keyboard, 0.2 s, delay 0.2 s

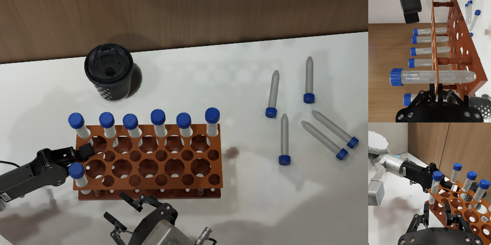R -83 739 209, -75 21 63, 61 -15 78, 26. L -145 771 307, 90 0 44, -1 100 0, 4. Camera 970, 0 91 42, 100 0 0

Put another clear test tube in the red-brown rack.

R> d28 w2 i2 q6 l5 x1 L> x4
